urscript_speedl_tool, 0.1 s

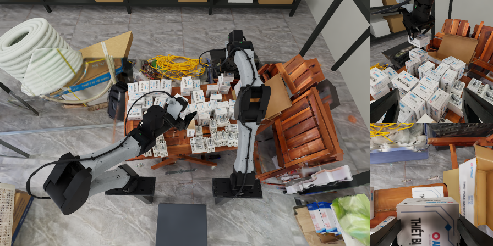R 218 729 702, 1 91 42, 100 -2 2, 50. L 15 657 426, 71 20 67, 68 -1 -73, 67. Camera 869, 0 88 48, 100 0 0

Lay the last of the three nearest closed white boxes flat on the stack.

speedl(in_tool([-0.006, 0.000, 0.000, 0.00, 0.00, 0.00]), a=5) # right
rq_move(140) # right
speedl(in_tool([0.000, 0.000, 0.000, 0.00, 0.00, 0.00]), a=5) # left
rq_move(80) # left
